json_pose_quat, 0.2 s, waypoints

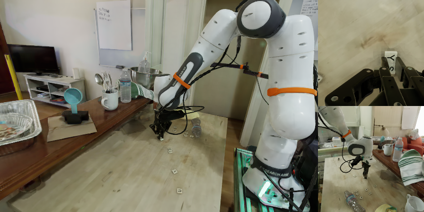R 490 -80 19, -2 0 -100, 58 81 -1, 17. Camera 223 631 521, 34 -86 -39, -92 -39 5
{"arm": {"position": [0.490, -0.080, 0.019], "rotation": [0.008, -0.305, -0.952, 0.004], "gripper": 0.017}}

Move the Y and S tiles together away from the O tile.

{"arm": {"position": [0.494, -0.084, 0.014], "rotation": [0.003, -0.296, -0.955, 0.000], "gripper": 0.000}}
